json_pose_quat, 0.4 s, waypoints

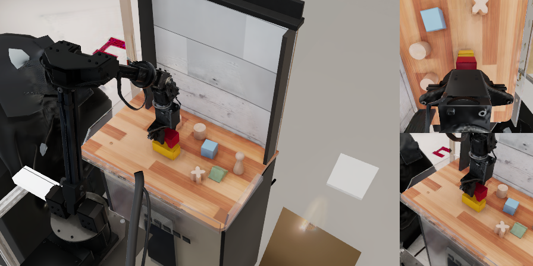R 288 18 60, 0 0 -100, -100 8 0, 29. Camera -285 -423 843, 58 35 -74, 52 -85 0
{"arm": {"position": [0.288, 0.018, 0.060], "rotation": [0.001, 0.677, -0.736, -0.002], "gripper": 0.029}}

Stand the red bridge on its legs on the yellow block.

{"arm": {"position": [0.288, 0.017, 0.055], "rotation": [-0.002, 0.684, -0.730, -0.002], "gripper": 0.018}}
